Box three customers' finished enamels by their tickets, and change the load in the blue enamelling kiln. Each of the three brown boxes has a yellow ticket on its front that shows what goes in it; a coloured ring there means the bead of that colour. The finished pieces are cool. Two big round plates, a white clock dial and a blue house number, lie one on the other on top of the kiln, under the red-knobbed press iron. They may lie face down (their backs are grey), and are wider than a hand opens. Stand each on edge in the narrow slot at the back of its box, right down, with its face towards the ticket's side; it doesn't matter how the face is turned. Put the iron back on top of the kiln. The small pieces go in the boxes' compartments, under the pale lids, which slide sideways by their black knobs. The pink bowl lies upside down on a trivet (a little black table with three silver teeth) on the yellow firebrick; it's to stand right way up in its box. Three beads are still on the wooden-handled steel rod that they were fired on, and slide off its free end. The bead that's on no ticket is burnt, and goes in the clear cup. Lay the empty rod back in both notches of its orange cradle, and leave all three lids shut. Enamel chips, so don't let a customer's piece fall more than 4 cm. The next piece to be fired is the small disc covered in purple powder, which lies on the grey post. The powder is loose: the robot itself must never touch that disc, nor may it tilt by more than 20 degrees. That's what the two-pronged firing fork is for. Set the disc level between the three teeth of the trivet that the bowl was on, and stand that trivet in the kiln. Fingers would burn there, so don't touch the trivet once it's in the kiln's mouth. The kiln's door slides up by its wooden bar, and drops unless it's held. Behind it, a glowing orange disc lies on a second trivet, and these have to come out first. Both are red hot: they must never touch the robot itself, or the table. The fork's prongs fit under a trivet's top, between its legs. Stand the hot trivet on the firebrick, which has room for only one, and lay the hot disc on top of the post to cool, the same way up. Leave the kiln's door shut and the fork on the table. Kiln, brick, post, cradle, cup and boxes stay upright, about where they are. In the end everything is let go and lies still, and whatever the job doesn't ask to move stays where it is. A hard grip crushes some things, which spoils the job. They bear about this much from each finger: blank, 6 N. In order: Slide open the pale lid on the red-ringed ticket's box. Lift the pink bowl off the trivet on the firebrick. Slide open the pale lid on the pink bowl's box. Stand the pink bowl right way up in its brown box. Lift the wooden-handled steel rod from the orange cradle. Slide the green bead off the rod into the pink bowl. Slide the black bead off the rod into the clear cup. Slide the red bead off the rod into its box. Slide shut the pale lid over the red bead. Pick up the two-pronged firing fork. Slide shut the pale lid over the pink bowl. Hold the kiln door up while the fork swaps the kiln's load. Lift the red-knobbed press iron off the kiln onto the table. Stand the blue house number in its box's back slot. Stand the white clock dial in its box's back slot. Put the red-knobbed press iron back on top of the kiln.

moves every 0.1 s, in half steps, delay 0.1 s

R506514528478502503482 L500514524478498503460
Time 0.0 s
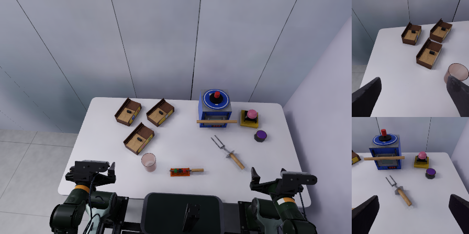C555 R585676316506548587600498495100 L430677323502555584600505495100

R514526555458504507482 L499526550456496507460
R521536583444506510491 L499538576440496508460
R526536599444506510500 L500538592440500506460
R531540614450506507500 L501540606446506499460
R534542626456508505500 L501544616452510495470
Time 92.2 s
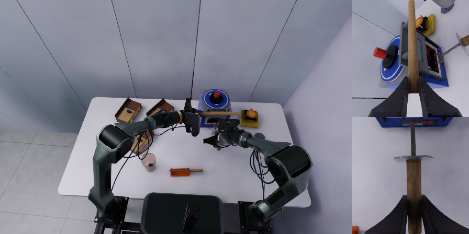C555 R553722366500596529600500501018 L532698395576546546500570429015

R504502534
R504500532
R505500520
R504500508
R504508500
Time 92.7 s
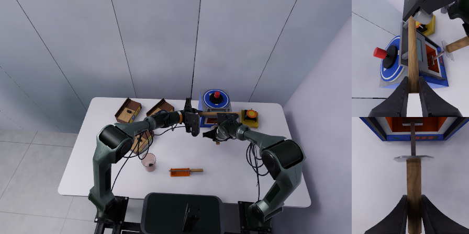C555 R553722373500596528600500501018 L532698395576546546500570429015

R504514498
R504518498
R504516500
R504520500
R504522500
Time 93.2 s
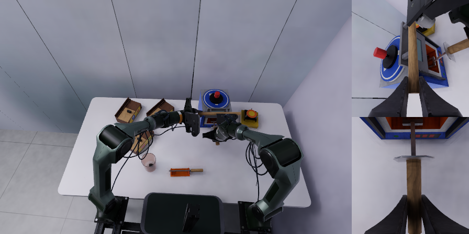C555 R553725373500596528600499501018 L532698395576546546500570429015

R506518498
R508514494
R509510491
R507510492
R506510476
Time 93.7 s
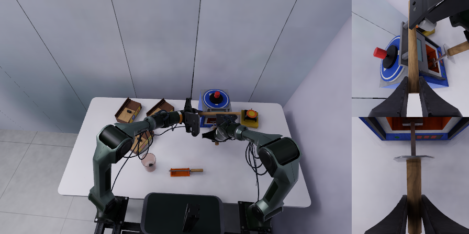C555 R553726374500596529600500502018 L532698395576546546500570429015

R504508462
R501504452
R499496448
R496494434
R497494422500498500490
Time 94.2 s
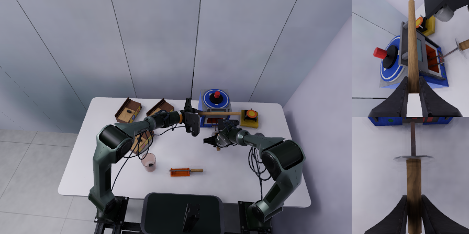C555 R555728366501596527600499500018 L532698395576546546500570429015

R497494416
R497496416
R497496416
R497496416
R536496432502504502490
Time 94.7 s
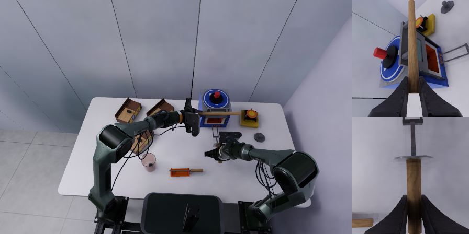C555 R555727349501596527600499501018 L532698395576546546500570429015

R577496451502510502490
R607498473500512500490
R617498487500514498490
R611498505500512498490
R603498520500512500490
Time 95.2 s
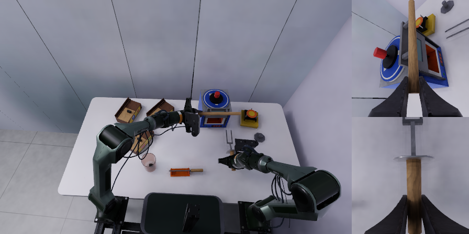C555 R572727341503596527600499492018 L532698395576546546500570429015

R601498538502510500490
R599496552502510500490
R590496560502510500490
R580496561502508500490
R549498539
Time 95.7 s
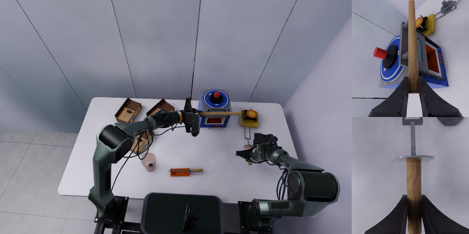C555 R592727349506596527599499483018 L532698395576546546500570429015

R521500521
R504500508
R500500504
R500498504
R498498504
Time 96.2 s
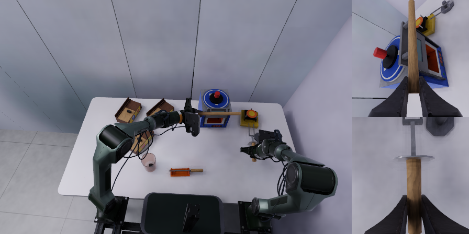C555 R597727352506596527598498482018 L532698395576546546500570429015

R498498504
hold
hold
hold
hold
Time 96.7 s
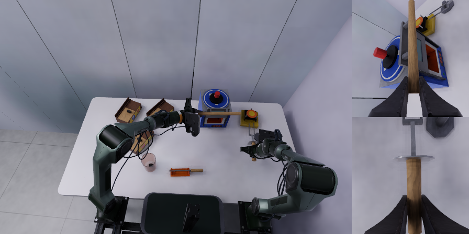C555 R597726353506596527598499482018 L532698395576546546500570429015

R503500512 L500520502
R504500524 L498544504
R506500534 L498566504
R506500534 L498586504
R506502536 L498588504
R506502536 L498584504
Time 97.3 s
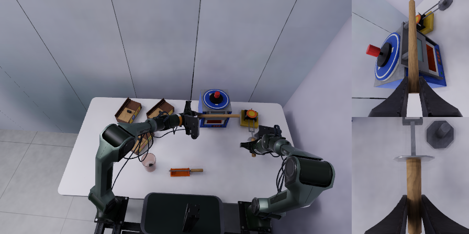C555 R598726359506596528598499482018 L532704395576545546501571430015

R506502538 L498570504
R508500538 L498560504
R509500540 L498544502
R509500540 L498534502
R508500536 L498528502498500500526
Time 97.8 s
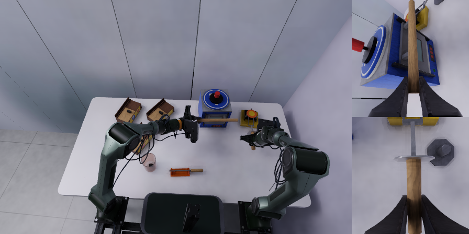C555 R599727369506596528598499482018 L532713395577545546500571430015

R508500530 L498526502496498500525
R508500528 L496526502496498500519
R508502526 L494528504492498501500
R505502516 L471516490494498502500
R502500504 L449500479494496502500
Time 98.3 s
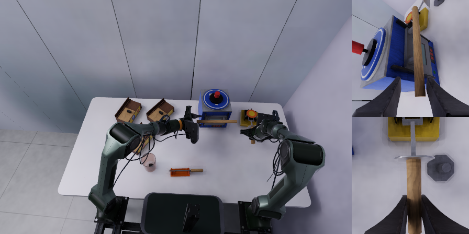C555 R601727376506596528598499482018 L533713394577544545500572430039

R502496496 L451462479487486489509
R500492494 L465426490482476475509
R500486494 L495410514473466460505
R500482496 L518410529467460452500
R500462496 L539424540465456448500
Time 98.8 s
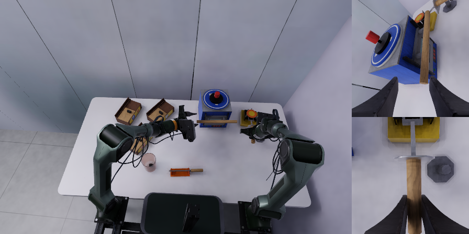C555 R601726376506596527598499482018 L528705392576540551518562424047

R498446498 L549430551465456448500
R499438486 L556444561463454450500
R500438476502504500490 L558464566461456450500
R498466442 L560482566461458454500
R496494412500508502490 L560488566463462458500
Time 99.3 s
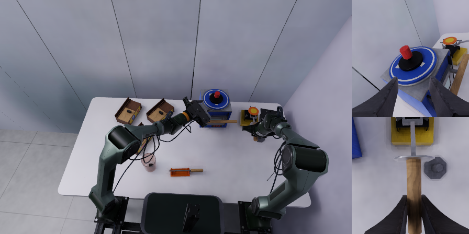C555 R601717375506596528598499482018 L539691403570525567560530426047

R497518390498510502490 L554494559468466464500
R499524388498512502490 L549496553470470468500
R503526396502512500490 L532502532481482481500
R510530399504514500490 L517504513490492493500
R515534413504516500490 L508506501
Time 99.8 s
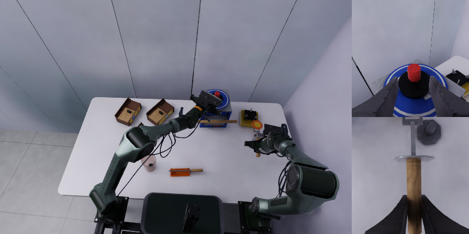C555 R600721353507597525597499476018 L549689414560523577579501439047

R519536427502516500490 L506504498
R513522457504510498490 L506502498
R509508481504504498490 L506504498
R504498496 L506504498
R502496500 L504502498
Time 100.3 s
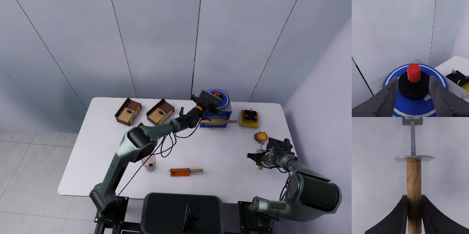C555 R603726342509596525595500469018 L550690414559524577579500439047

hold
hold
hold
hold
hold
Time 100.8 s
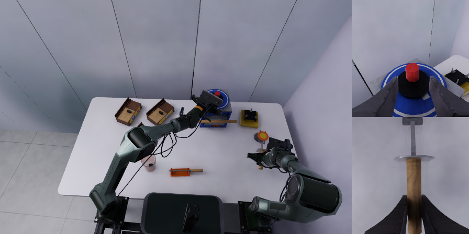C555 R603726342509596526595500469018 L550690414560524576579501438047

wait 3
R505508512 L507504518
R509514523 L516508533500498500500
R512520531 L521512543
R514520535 L519516545498494502500
R512520527 L510514535
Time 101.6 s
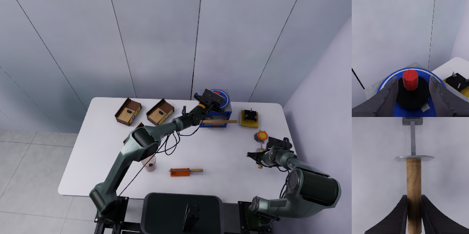C555 R604728344509596526595499469018 L554691418560523577579500438047

R509520515 L504510526
R504518508 L499506516
R504516506 L495502510
R502516502 L493502508
R502516498 L492502506
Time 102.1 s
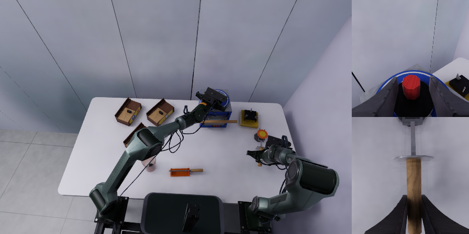C555 R605731348510596527595500468018 L556692421559524577580501439047

R502520496 L492502506500500500460
R500524496 L492502506500500500460
R500518496 L492502506500498500466
R500512496 L496502504500500500476
R500508496 L498488500500500500476
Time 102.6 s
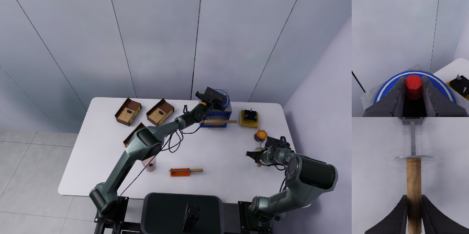C555 R605733348510596527595499468018 L556692422559524577580500440025

R500508496 L500472498500500500476
R500508494 L502458496
R500508494 L500446496
R500506496 L500448498
R500504498 L500450498
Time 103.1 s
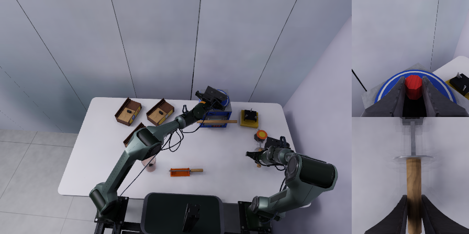C555 R605734347509596527595499468018 L555692422558527577580501439025

L500452500504500496490
L500452500506500496490
L502452500506500494490
L502452498506500494490
L500454500506500494490
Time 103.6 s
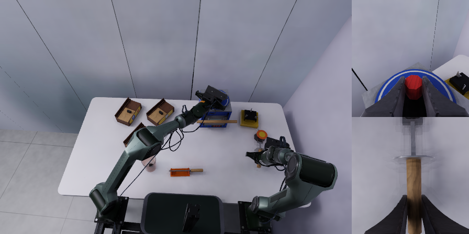C555 R605734347509596526595499468018 L555692421558528576580501439025

L500458500506500496490
L500472500
L502490500
L502502498
L502508498
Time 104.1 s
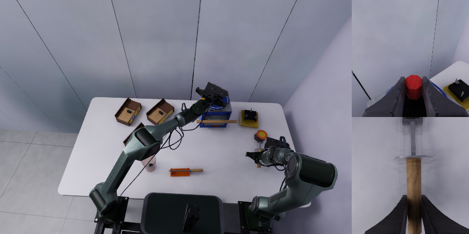C555 R605734347509596526595499469018 L555685422559524577580501439025

L502508498
L502508498
L502506498
L502506498
L502506498
L500506500
L500504500
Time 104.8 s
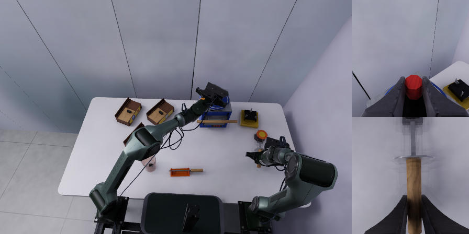C555 R605734347509596526595499469018 L556685422559525577580501439025

L500504500
L500506500
L500504500
hold
L498504500
hold
R497500484 L487492477500502500490
R492500468 L473478456500504500490
R487500457 L461466424502510498490
R487500455 L458448404506512496490
R485498449 L464462382508518494490
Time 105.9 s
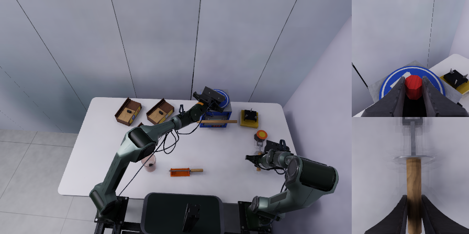C555 R604735342509596525595499468018 L551687413560529574578500437025

R482496443 L474484369508522494490
R478496435500500500490 L492516376506524494490
R478498431 L507538387506524496490
R485498453 L520554403506524496490
R490500473 L526562410506522494490
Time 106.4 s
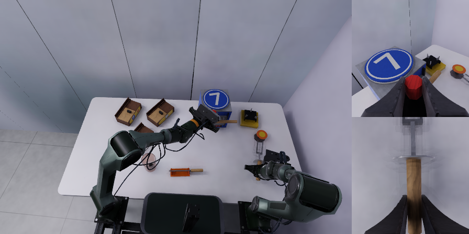C555 R600734331510596526595499469018 L547691388571529565567500426025

R485502511500492502490 L539576421506522494490
R476504538500484502490 L551596427504522494490
R468506566500476500490 L565614454504520496490
R465506586502472500490 L573622477504518496490
R472512570504478500490 L572614501504512496490
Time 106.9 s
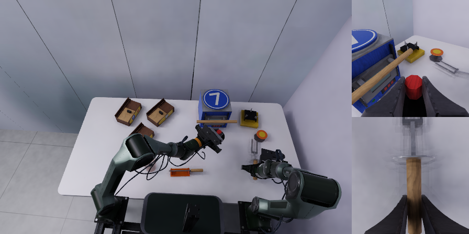C555 R596736335507597525597499477018 L556711373580528554556500417025

R481520545502484500490 L571600516504510494490
R489522519502492500490 L547578517503504492490
R495518510 L525562514503502492490
R496510506 L509538509505500492490
R496504502 L504520508505500492490
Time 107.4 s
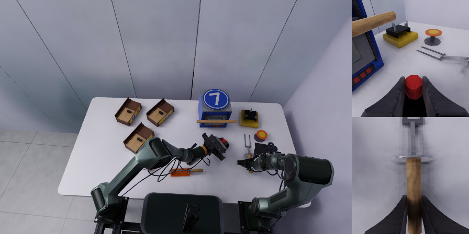C555 R594739342505596527599499485018 L566733374582529550552500415025

R496502498500500500527 L503506508504500494490
R496502498498500500527 L501504508
R496502498498500500521 L498504506
R496502498 L498504506
R496502498 L496504506
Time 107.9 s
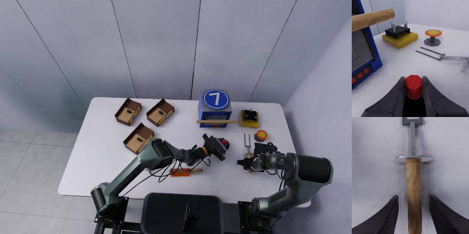C555 R594739343505596527599499485043 L566734374583526550552500414025

L496504506
L496504506
L496504506500500498524
L498502504500500500524
L498502502500500500519
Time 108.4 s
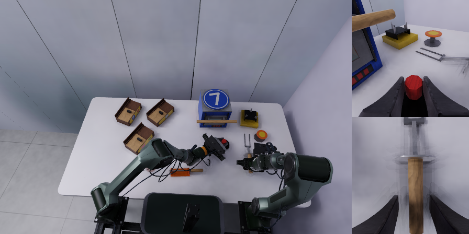C555 R594739342505596527599499485043 L567734375583524550551500414037

L496510498
L498512496
L498510494
L498510496
R499470492 L498510496
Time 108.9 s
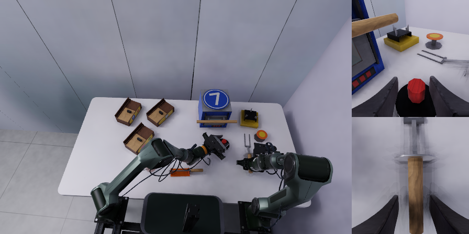C555 R594740342505596527599499485043 L567733376583523550552500414047

R497442486 L498510496
R487412513508496501482 L471502480
R477400544514494505482 L444494463
R467400584522490507490 L415456461489498491486
R463404607525488508500 L404410470483496479486
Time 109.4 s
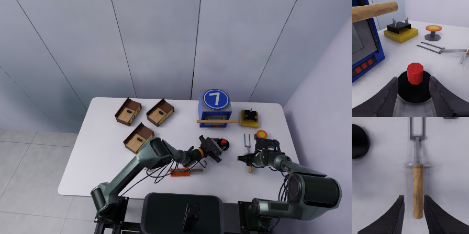C555 R592726346504595530599500487027 L560736372582528549552499414044

R459412619527488508500 L404382500465492460493
R460416625527488508500 L408376528455488451500
R460428629525488508500 L417392549444486443500
R460436631524488506500 L424408559442486444500
R460444635524488506500 L432420564440488444500
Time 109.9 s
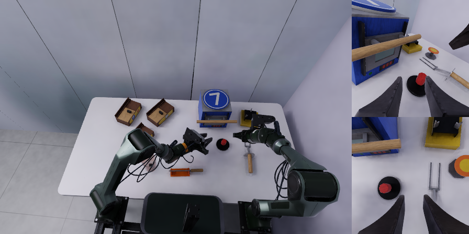C555 R584709372496588547600507497026 L541716374584519550553462424034

R461448639524490506500 L436426566440490444500
R463450643526490506500 L442430568440490444500
R465450646528490506500 L444434570440490444500
R465452648528490506500 L449436575442490442500
R465454648526490506500 L453436581444488441500
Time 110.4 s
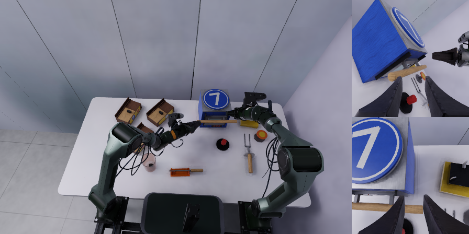C555 R576701400488580559599511506026 L528706389584510553537417458034

R470460628524492506500 L468452594444488441500
R475464608520492505500 L481468605444490443500
R486476563512496503500 L512492601455494457500
R494484530508498501500 L536514592466496470500
R497490508 L548516569481498485500
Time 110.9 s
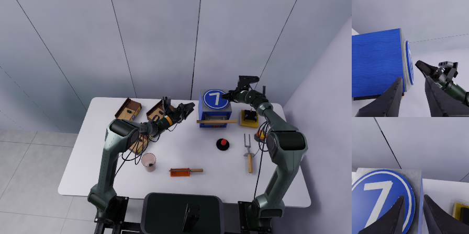C555 R571696422482571568598513512026 L524699409581500559504400494034

R498492504 L551508549492498493500
R498492504 L538500524
R500490504 L523496511
R500492504 L508496505
R500492504 L504494506
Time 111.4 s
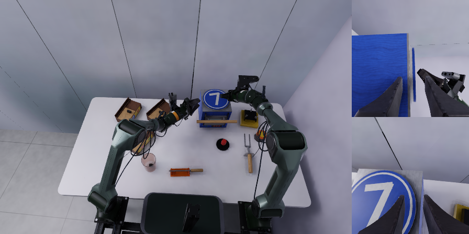C555 R571696423481571568598513513026 L531702416581500559500400500034

R500492504 L502496506
R502494502 L502494506
R502494502 L502496504
hold
hold
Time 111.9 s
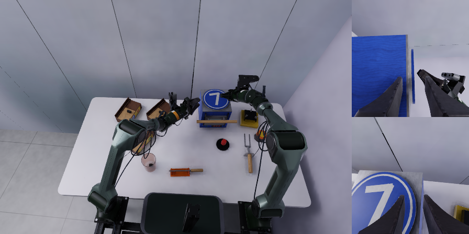C555 R571696423481571568598513513026 L531701416580499560499400500034

hold
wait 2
R500518500
R502538500
R502546500
R504550498
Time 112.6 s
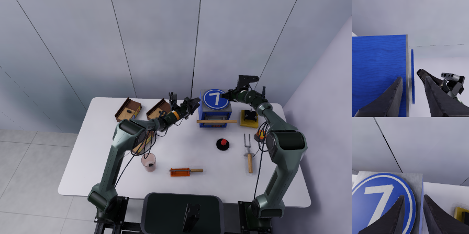C555 R571696424481569570598513513026 L531701416580499560499400500034

R504540498
R504528498
R504520496
R504518496
R492518493
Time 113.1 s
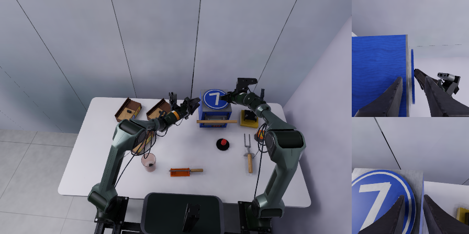C555 R571700424481569570598513514026 L531701416580499560499400500034

R477518491
R469514492494500504500
R463512492494498506500
R463510492495498508500
R461510490495500508500
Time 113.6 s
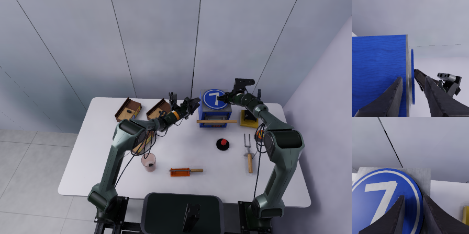C555 R567700423480569569598515513026 L531701416580499560499400500034

R457510491495500508500
R457510491496500504500
R459510491
R461510490
R461512490
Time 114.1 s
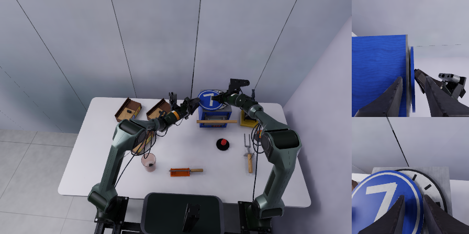C555 R559700422478569569597519512026 L531701416580499560499400500034

R461512490
R473512492
R486512493
R500494496
R506476498
